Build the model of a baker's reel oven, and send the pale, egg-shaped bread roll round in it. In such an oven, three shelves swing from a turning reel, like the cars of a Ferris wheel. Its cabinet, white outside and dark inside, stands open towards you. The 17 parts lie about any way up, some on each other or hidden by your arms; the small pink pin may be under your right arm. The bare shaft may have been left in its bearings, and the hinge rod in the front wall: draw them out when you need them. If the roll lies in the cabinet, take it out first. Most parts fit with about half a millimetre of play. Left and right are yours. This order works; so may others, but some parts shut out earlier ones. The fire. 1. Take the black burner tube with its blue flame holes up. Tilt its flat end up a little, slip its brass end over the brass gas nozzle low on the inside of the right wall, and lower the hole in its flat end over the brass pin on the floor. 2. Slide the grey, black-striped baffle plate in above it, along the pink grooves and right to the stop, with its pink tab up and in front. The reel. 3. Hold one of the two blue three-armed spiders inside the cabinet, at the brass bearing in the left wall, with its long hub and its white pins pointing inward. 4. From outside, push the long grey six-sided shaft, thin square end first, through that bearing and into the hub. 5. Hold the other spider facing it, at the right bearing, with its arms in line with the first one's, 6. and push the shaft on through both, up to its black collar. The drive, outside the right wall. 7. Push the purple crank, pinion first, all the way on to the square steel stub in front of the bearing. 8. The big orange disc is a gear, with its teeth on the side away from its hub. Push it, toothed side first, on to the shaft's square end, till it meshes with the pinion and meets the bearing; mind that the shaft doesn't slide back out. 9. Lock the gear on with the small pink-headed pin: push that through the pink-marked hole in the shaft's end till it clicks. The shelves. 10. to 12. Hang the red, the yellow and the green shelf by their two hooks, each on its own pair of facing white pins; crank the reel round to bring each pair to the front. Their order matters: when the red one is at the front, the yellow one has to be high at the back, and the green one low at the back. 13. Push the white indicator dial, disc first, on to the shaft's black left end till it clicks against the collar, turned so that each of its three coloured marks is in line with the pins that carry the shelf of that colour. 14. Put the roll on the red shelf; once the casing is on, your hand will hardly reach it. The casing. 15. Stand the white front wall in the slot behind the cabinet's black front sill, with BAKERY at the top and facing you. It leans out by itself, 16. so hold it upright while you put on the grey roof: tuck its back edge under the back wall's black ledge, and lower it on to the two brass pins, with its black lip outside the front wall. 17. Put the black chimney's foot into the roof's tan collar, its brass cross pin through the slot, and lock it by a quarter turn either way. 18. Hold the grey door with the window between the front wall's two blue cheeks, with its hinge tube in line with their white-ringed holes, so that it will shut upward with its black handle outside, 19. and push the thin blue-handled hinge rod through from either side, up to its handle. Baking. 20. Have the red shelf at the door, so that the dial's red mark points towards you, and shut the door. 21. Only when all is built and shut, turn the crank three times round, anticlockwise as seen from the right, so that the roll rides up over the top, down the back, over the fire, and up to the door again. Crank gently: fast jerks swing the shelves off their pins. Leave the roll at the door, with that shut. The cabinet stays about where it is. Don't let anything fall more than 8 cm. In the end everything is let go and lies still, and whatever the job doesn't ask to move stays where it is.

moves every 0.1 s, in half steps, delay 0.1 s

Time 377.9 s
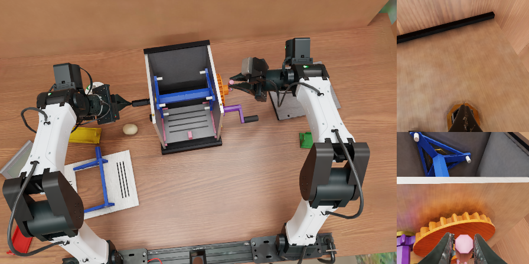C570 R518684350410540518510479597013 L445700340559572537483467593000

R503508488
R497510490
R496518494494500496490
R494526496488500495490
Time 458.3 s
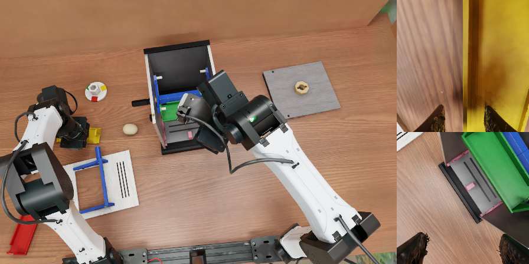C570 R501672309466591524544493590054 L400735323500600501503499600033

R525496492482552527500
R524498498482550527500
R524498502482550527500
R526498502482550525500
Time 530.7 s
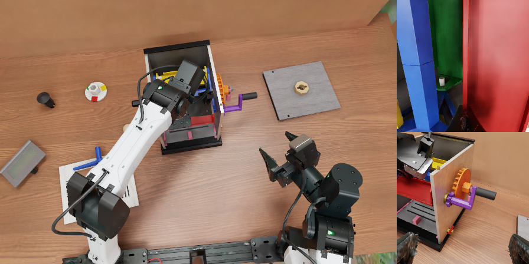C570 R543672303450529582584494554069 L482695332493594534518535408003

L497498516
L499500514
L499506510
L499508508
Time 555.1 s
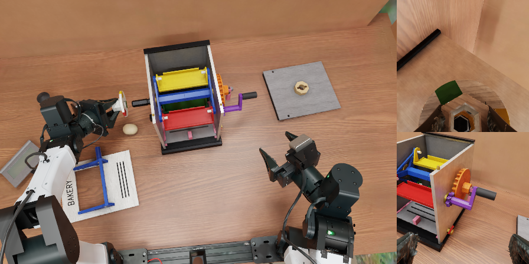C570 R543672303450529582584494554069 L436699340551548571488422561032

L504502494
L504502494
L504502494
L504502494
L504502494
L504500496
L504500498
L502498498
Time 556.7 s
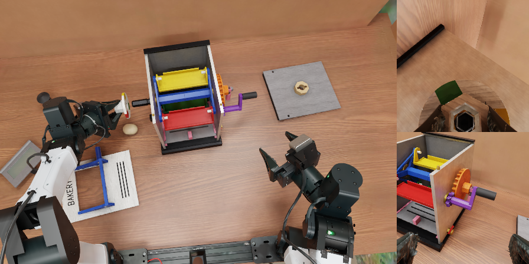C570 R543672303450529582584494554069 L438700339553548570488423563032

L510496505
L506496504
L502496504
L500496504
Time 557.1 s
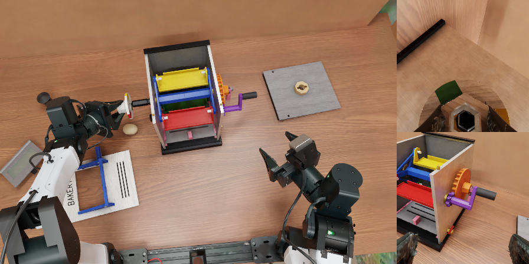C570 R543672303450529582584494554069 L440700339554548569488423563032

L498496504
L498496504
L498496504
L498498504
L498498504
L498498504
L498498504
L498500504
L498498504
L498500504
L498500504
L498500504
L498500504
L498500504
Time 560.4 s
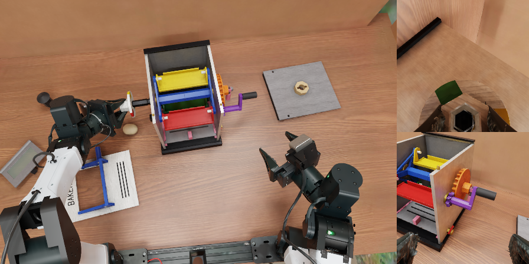C570 R543672303450529582584494554069 L442699340553548570488422562032

L508502501
L508500501500502498490
L508500499
L510500499
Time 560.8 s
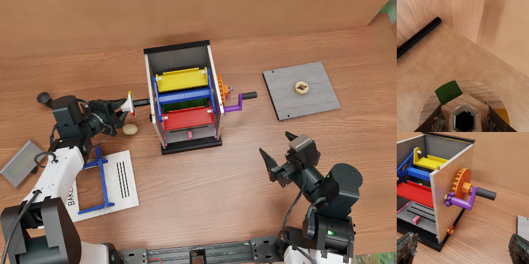C570 R543672303450529582584494554069 L442699341553548570488422562032

L510500499
L510500499
L508500499
L508500499
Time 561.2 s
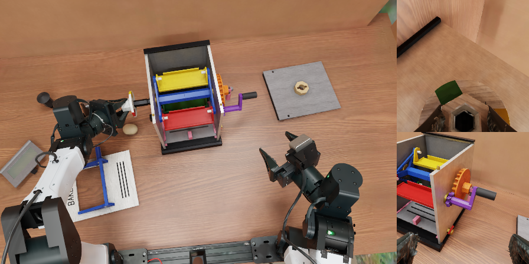C570 R543672303450529582584494554069 L443699341552548571488422561032

L508500497
L508500497
L506500498
L506500496
L506500496
L506500496
L506500496
L506500496
L506500498
L506500496
L506500498
L506500498
L506500498
L506500498
L506500498
L506500498
L506500498
L506500498
L506500498
L506500498
L506500498
L504500498
L504500498
hold
L506500498500502498507
L510498499
L518500499
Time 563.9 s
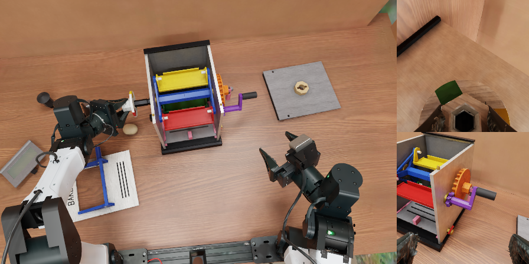C570 R543672303450529582584494554069 L443699341553547571488422561032

L524498500
L526498500
L526498500
L526498498498502498500
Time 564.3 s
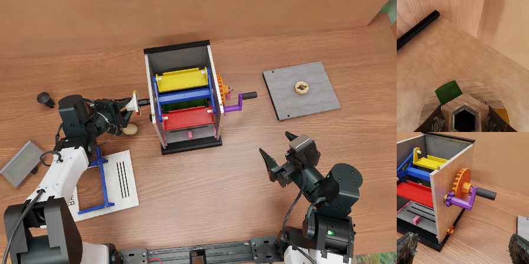C570 R543672303450529582584494554069 L446699341553547570489422561033

L526498498
L526496498
L528496498
L530496498
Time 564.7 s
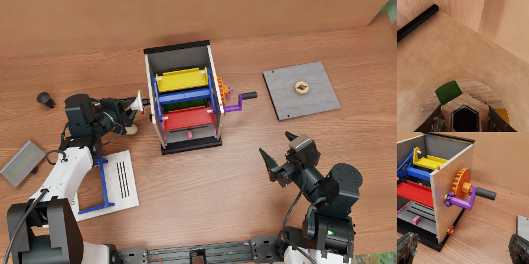C570 R543672303450529582584494554069 L450699342553548570489422562033

L532496496500504496500
L530496496500504496500
L531496494500506496500
L531494494500506496500
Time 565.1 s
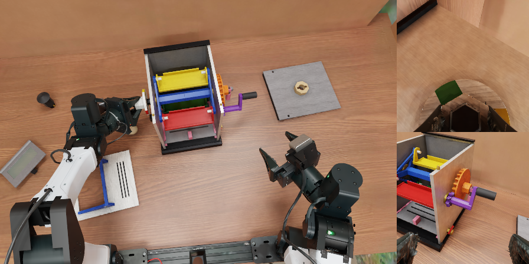C570 R543672303450529582584494554069 L453699342552548571488422561033

L532494494500508496500
L533494492498508494500
L533494492500508494500
L531494492500508494500
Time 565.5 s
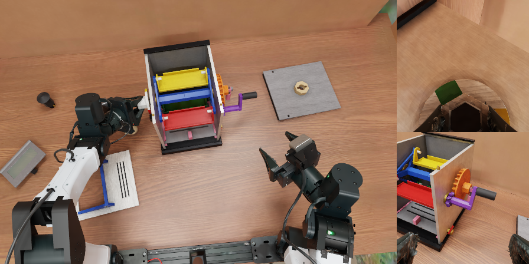C570 R543672303450529582584494554069 L454699343552548571488422561033

L529494492500510494500
L527494492498510496500
L525494494500508496500
L518494495500506496500
L514496497498506496500
L512498497
L510498499500504498500
L506498500
L506498500
L506498500
L506498500
L506498500
L506498500
L506498500
L506498500
L506498500
L506498500500502498528
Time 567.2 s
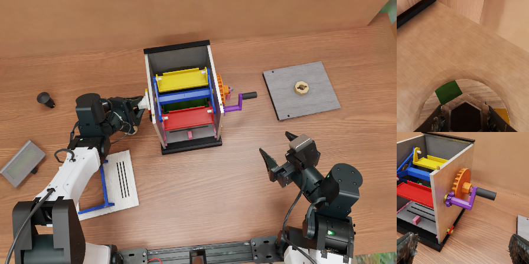C570 R543672303450529582584494554069 L454699343551548571488422561033

L506498500500502498528
L496502506500498500514
L489502507
L487502507500494502500
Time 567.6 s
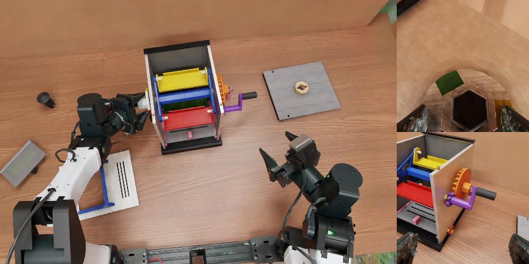C570 R543672303450529582584494554069 L457699342555547569489422562059

L487502507500494502500
L487502509500494502500
L489502507500494502500
L487502507500494502500
L487502507500494502500
L486500505500494502500
L482498501500494502500
L475490490500494504500
L465482479500494504500
L456472469504494506500
L446464464509494511500
L438472463515492521520
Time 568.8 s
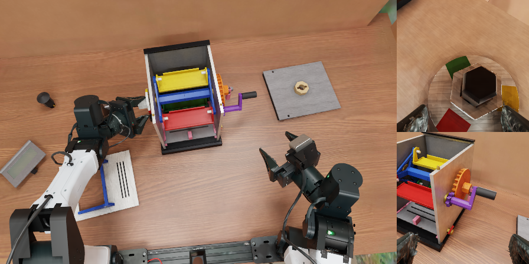C570 R543672303450529582584494554069 L457697337559547566489424564059

L436484467518492531520
L440500472521492542509
L441508478522494550500
L439514480524494558500
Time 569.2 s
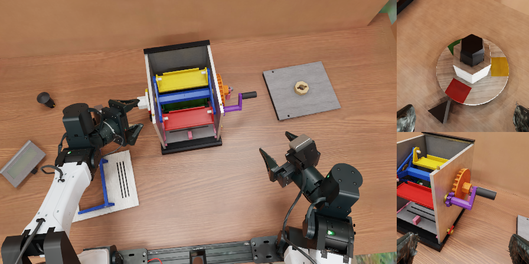C570 R543672303450529582584494554069 L454693330559546566498419558079

L433516481526492562500
L431518481527492564500
L429520481525492566500
L429522481523492568500
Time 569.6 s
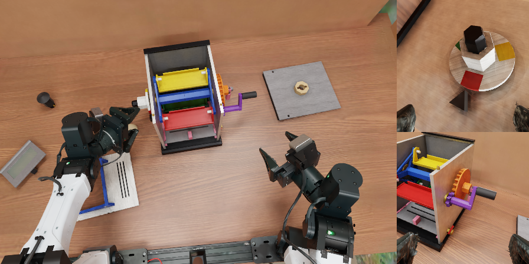C570 R543672303450529582584494554069 L453693325553549569519414547079

L429524483523492568500
L431528485521492568500
L433532487519494568500
L434538493517496567500
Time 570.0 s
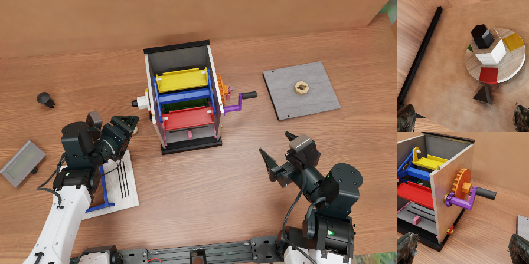C570 R543672303450529582584494554069 L450696321545553572543417535079

L438540497517498569500
L442544502517500569500
L446544502517500569500
L446546500515500569500
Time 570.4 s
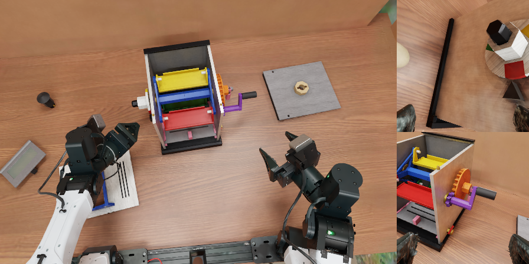C570 R543672303450529582584494554069 L448701319537557574564427524079

L444550498511500569500
L444552496509502569500
L444552496509502569500
L444554494507502571500
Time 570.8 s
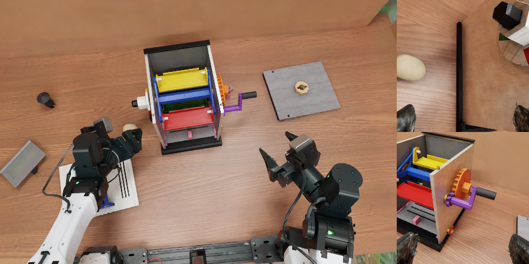C570 R543672303450529582584494554069 L447706318530559575582444511079

L442552492505502571500
L441550490505502571500
L441548490505502569500
L444548496503502564500
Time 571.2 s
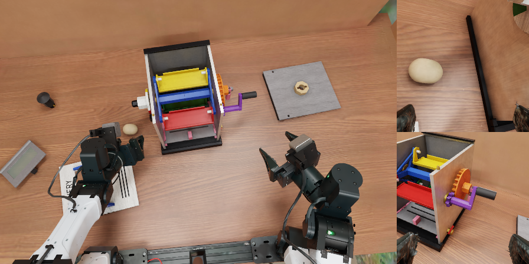C570 R543672303450529582584494554069 L446712317523561576594467499079

L446550502502498560500
L448540502501494548500
L448534504499490538500
L449528508500486530500
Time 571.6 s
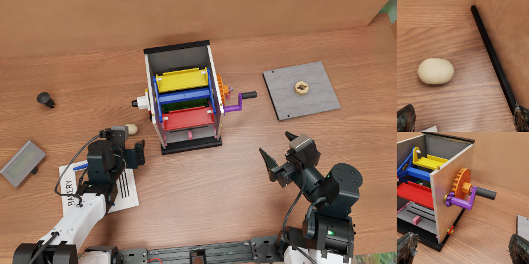C570 R543672303450529582584494554069 L445718317517563576598485490079

L453528511500486526500
L453526509498484524500
L455520507498484522500
L455516509501484520500
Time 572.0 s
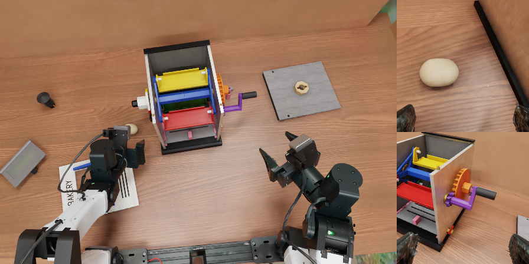C570 R543672303450529582584494554069 L445722319515564575599490488079

L457512515501484520500
L457514515501482518500
L457508513501482518500
L455498515503482518500
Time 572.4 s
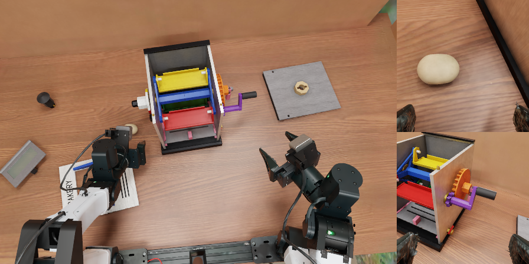C570 R543672303450529582584494554069 L445724319515565574599491488079

L455494513505482516500
L455494513505482516500
L455494513505482516500
L455496511503482516500
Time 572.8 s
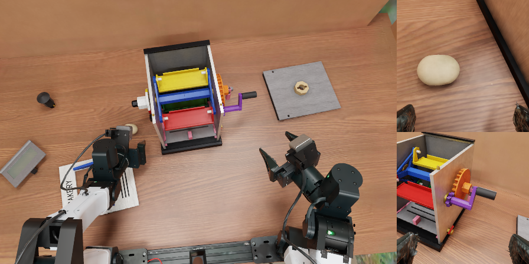C570 R543672303450529582584494554069 L445724319515565575599491488079

L455496511503482516500
L455496511503482516500
L455496511503482516500
L455496511503482516500
L459496511503484516500
L465496510503486512500
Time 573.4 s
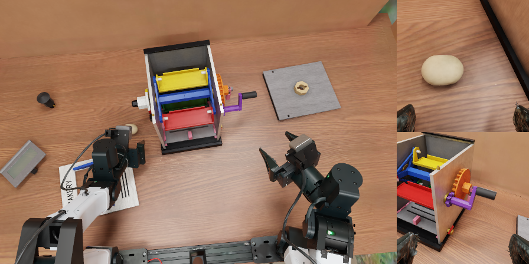C570 R543672303450529582584494554069 L444725320512565575599494489079

L473494510503488510500
L477494508503490508500
L479494509502490506500
L481494509502492506500
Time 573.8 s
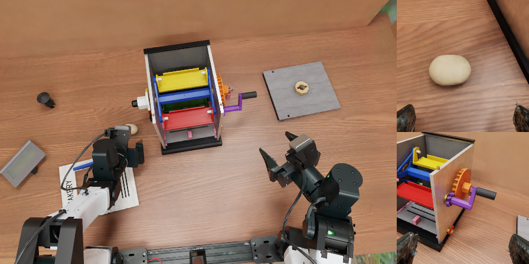C570 R543672303450529582584494554069 L442725320509565575600496491079

L481494509502492506500
L481494507502492506500
L481494507502492506500
L481494507502492506500
L481494507502492506500
L481496507502492506500
L483496507502492504500
L488498503502494502500
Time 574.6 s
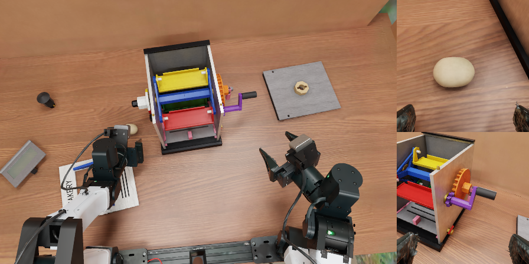C570 R543672303450529582584494554069 L441724320507565576600498493079

L490498503
L490498503
L492498503
L487500509
L485504515502494502500
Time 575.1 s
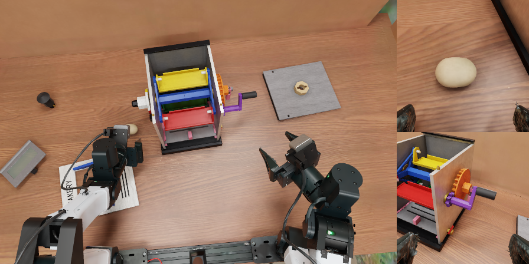C570 R543672303450529582584494554069 L441724320506565576600498493079

L484510527502492502500
L483514535502492502500
L485522541502492502500
L485526543502492500500
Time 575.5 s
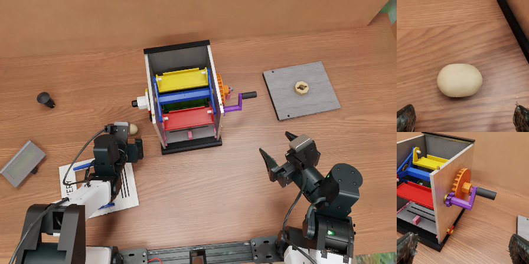C570 R543672303450529582584494554069 L440727325505565576600499495079

L486518527502494500500
L488516523502494500500
L488514525502494500500
L490514521500494500500
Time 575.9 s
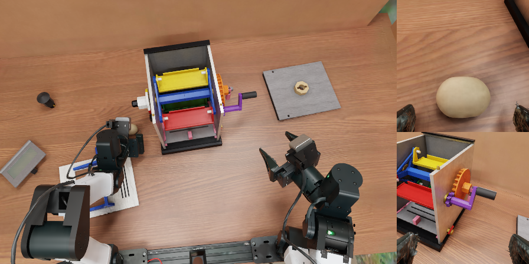C570 R543672303450529582584494554069 L440730330504564577600499495079

L491512517
L493510520
L493508518
L493510514
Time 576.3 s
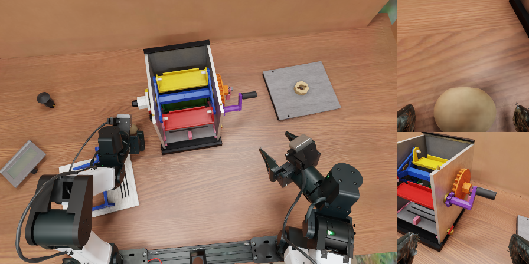C570 R543672303450529582584494554069 L439733333503565576600500496079

L495508514
L495506512
L495504510
L495502508
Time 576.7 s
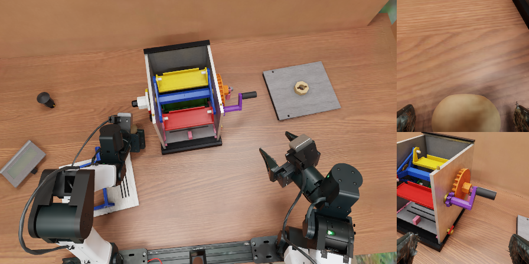C570 R543672303450529582584494554069 L439734334503565576600500496079

L495502508
L496500506
L500502502502498498500
L502502498502500498500
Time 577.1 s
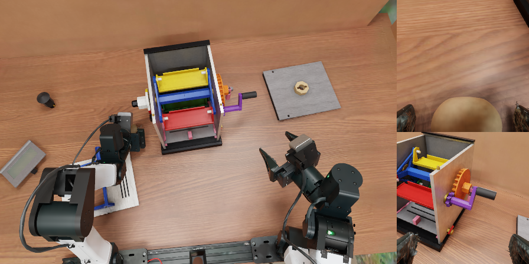C570 R543672303450529582584494554069 L439734335503564576600500496079

L502504496
L500508494
L500508494
L500508494
L500508494
L498508494
L498508494
L501508492
L500508494
L498508494
L499508492
L500506494
L501508492
L499506492
L498506494
L499508492
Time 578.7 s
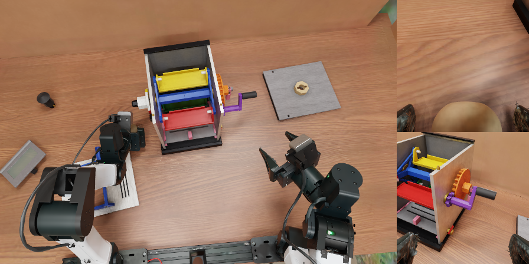C570 R543672303450529582584494554069 L439734335503563577600500496079

L501508492
L501508492
L501508492
L499508492
L499508492
L499508492
L501508492
L501508492
L499508492
L499508492
L501508492
L501508492
L501508492
L499508492
L499508492
L501510490496498498500
L501514488494498498500
L501516486494498498500
L499516484494498498500
L499516484494498496500
L499516486494498496500
L501516484494498498500
L501514486494500498500
L501508490
L500504494498500500500
L500502494
L500502496
L500502496
L500502496
L500502496
L500502496
L500502496
L500502496
L500502496
L500502496
L498502496
L498502496
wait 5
